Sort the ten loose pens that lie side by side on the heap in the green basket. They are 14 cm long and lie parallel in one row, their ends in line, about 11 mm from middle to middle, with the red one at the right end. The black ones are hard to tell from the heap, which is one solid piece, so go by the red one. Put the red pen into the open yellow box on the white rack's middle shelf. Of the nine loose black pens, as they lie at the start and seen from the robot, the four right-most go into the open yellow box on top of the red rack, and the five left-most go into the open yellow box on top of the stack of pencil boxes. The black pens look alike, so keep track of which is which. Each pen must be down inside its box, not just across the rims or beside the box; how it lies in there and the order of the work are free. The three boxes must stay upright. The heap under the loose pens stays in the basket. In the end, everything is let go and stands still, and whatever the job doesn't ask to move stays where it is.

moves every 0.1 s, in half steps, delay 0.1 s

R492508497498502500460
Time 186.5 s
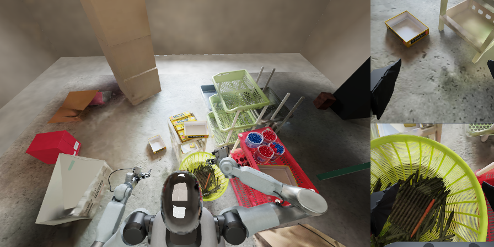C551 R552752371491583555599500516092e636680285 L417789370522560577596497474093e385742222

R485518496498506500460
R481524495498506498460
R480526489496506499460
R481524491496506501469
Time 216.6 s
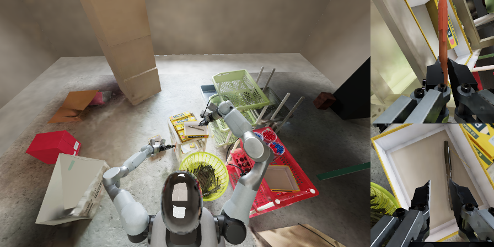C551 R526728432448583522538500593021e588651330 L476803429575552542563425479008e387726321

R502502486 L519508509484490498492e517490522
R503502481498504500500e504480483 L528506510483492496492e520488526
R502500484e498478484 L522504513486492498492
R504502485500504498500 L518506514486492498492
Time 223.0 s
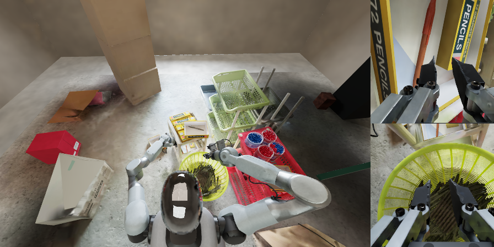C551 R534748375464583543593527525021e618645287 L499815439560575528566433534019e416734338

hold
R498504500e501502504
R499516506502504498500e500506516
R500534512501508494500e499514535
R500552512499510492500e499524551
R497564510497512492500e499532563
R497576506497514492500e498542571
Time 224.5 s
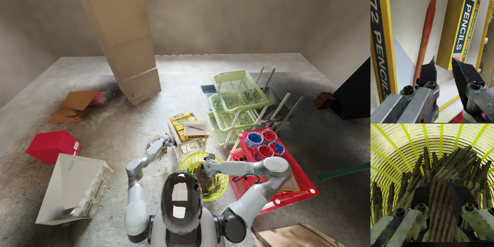C551 R539791369499592538598509480021e617678320 L499815439560575528566433534019e416734338

R508564428483526494500e495580523
R505550435485520494500e496566515
R503536447487514496500e497550508
R498520468492508499500e498530502
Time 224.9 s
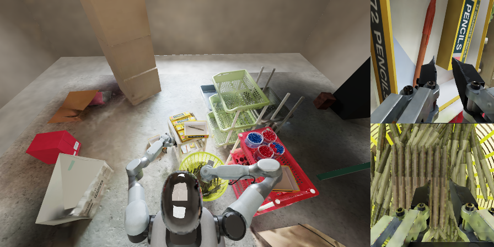C551 R542803355509596527593501463021e617693324 L499815439560575528566433534019e416734338

R498508488e500512500
hold
hold
hold
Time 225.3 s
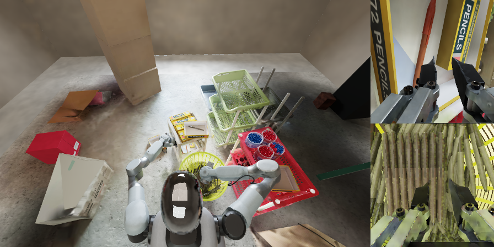C551 R541805352510597524592500461021e617696324 L499815439560575528566433534019e416734338

hold
L492492499503500495500
L485484496507500491500
L479480495509500491500
L489484493507502493500
L491482493507502491500
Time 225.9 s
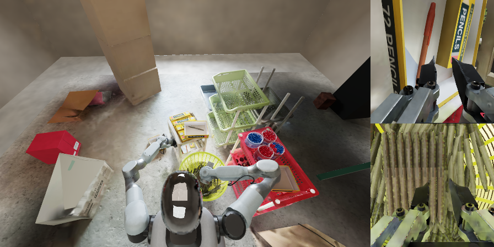C551 R541805352510597524592500461021e617696324 L495812439564570531563429531019e410734335

L487480492507500491500
Re503514495 L479482493507500491500
Re505514495 L489484495507500493500
R497512496 L487490492505502495500
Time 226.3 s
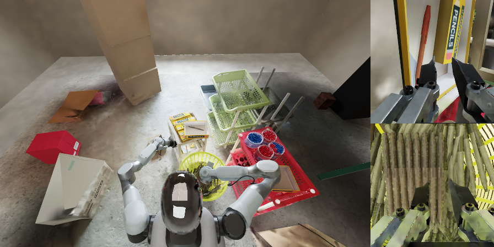C551 R541805352510597524592500460021e617697324 L492809438568565535559424527019e404734331

R497524496 L484490488506502497500
R497530492498498500500 L476490489
R497530492 L478490487504502499500
R497524496 L484490490
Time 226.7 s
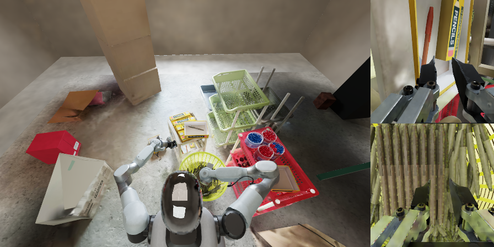C551 R541809351510597524592500461021e617700324 L487807435569563536558422524019e399734328

R500518498 L482494488504502499500
R500514500 L480492487506502499500e474482489
R500514500 L476494487e472478490
R498514500498500500500 L476492489504502501500
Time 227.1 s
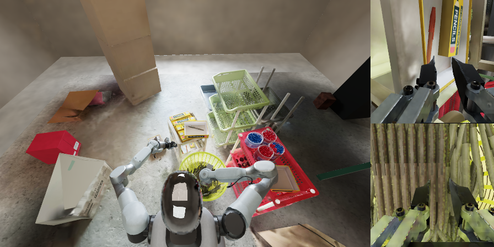C551 R541812351510597523592500461021e616701325 L483806433569562537559422521019e394732325

R498516500 L485490492
R500514500498500500505 L482490490504502501500
R502504498500498500505 L482490486506502501500
L478490485506502501500
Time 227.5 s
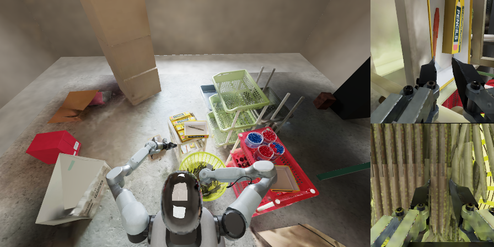C551 R541814351510597523592500460023e616702325 L478805430569562538560422518019e390729323

L479494483506502501500e476474489
L486494486e481472495
R498502500500498500475 L486492486505502505500
R498502500500498500475 L486486486507502505500
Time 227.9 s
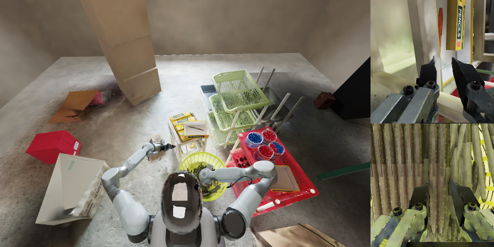C551 R541814351509597523592500461021e616702325 L474804427568561540561422515019e385726320

R500502500500500500484 L483486482509504505500
R498500500500500500483 L483488482509502505500
R498500500500500500483 L488488484507502505500
L491490481507502505500e482476488
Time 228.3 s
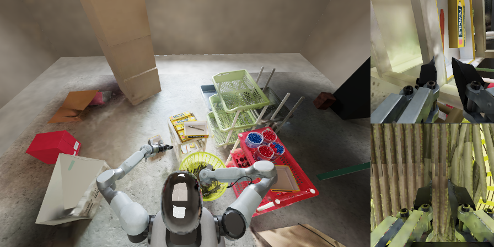C551 R541814351509597523592500461017e616702325 L470802424566562542565424509019e381723316

L492490483507502507500e482474488
L491488481507502507500
L494488485507502505500
L494490485505502505500
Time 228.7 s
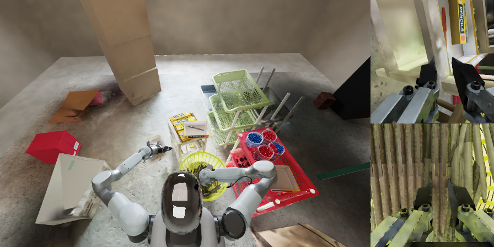C551 R541814351509597523592500461017e616702325 L467800420564563544568427505019e377719313

L494490489505500505500
L497490492505500503500
L497494490505502503500
L495494493
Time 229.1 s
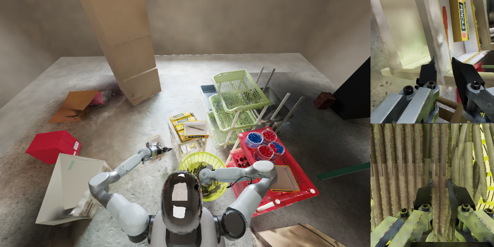C551 R541814351509597523592500461017e616702325 L466799418562564546571430503019e375718310

L495492493504500501500
L495492495505500503500
L497494492505500503500
L497494494
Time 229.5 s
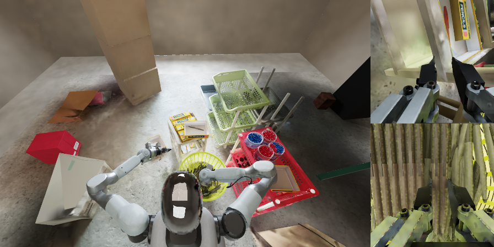C551 R541814351509597523592500461017e616702325 L464798416560564547572431501019e373717308

L497494492502502502500e495486497
L495496493505502503500e495484497
L495492497
L499494494502500502500
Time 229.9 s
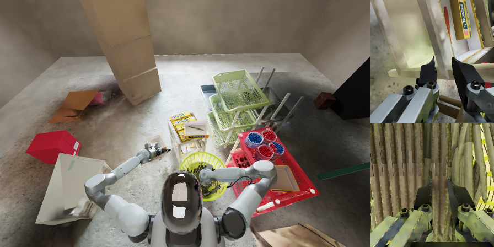C551 R541814351509597523592500461017e616702325 L463798414559564548574433499019e372715307

L497492494505500503500
L497492492
L497494494503500504500
L498494498
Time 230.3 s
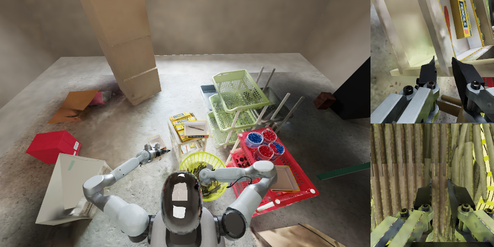C551 R541814351509597523592500461017e616702325 L462797413558565550575434497019e371714305

L500496500
hold
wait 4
R512458512508486501490
R522414525514474500490
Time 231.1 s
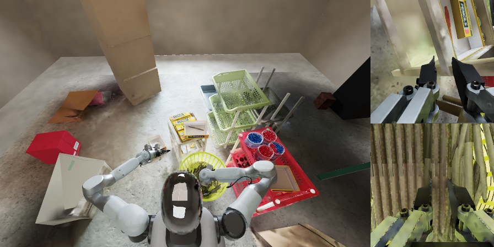C551 R541813351509597524593501463017e617701324 L462797413558565550576435497019e371714305

R528390530518472500490
R526390529518472500490
R528390524516470500490
R528390526516468500490
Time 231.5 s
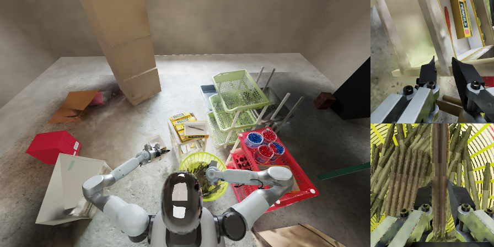C551 R546793357502594535599504484017e627692310 L462796413558565550576435497019e371714305

R528390526514468500490
R528392524512468498490
R527396522512466498490
R527398520510466499490
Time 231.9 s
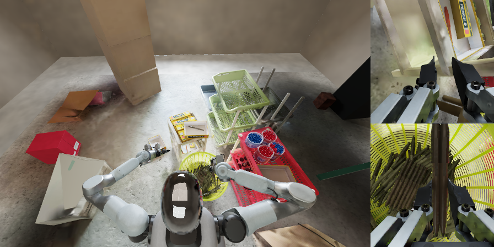C551 R551772361493591542599503510017e635687290 L462796413558565550576435497019e371714305

R529402516508466497490
R537402517508468497490
R532430510505476495490e449288424
R571408504505474489490e410246377
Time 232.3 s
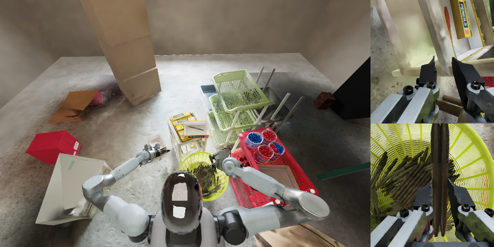C551 R549758363482589542594504533017e635677279 L462796413558565550576435497019e371714305

R597384503506470487490e372240346
R620368491506470485490e355282330
R601400488504482487490e379350367
R600400478504480487490e411416381
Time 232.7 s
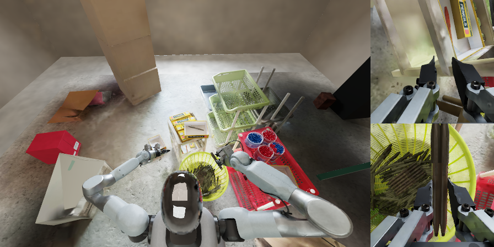C551 R557744362477589539585499552017e621644263 L462796413558565550576435497019e371714305

R595408471504478485490
R584420466502480488490
R570434468503486490490e446474433
R561448473503492492490e426456448
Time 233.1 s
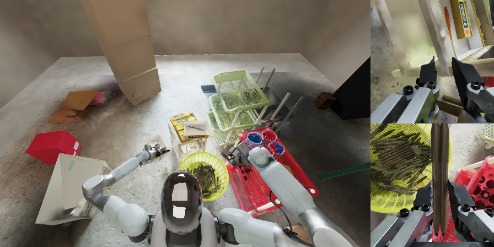C551 R574727355479591536574491566017e610636243 L462796413558565550576435497019e371714305

R561458471500492488490
R554462470501492490490
R551460473503492492490e439474470
R551460473503492492490e432470475
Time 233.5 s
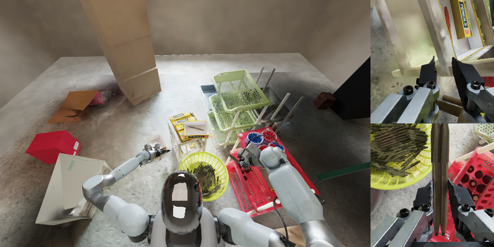C551 R585718348482592534568487572017e599630234 L462796413558565550576435497019e371714305

R558462470501492490490
R555462472501492492490
R551460475501492492490
R551460473501490492490e479500479
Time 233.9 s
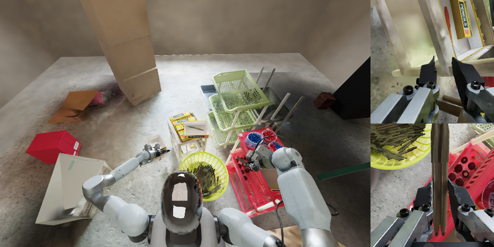C551 R595711341485593532562483577017e590627229 L462796413558565550576435497019e371714305

R533474487503496494490e484498488
R514490500
hold
hold
